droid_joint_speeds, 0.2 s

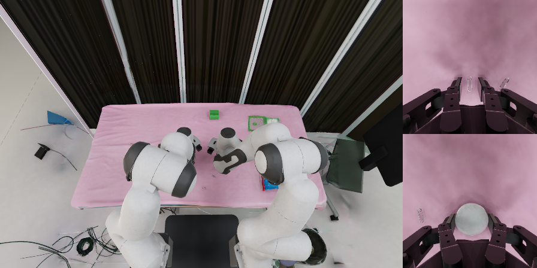R joints -14 21 26 -142 -26 159 -71, 448 -119 22, 0 0 -100, 87 -49 0, 51. L joints -46 23 23 -139 -25 159 3, 454 87 19, 0 0 -100, -77 -64 0, 26. Camera -104 24 1199, 54 -2 -84, -1 -100 2

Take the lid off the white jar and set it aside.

[0.00, 0.00, 0.00, 0.00, 0.00, 0.00, 0.00, 0.80, -0.01, -0.04, 0.02, -0.02, 0.02, -0.02, -0.01, 0.73]
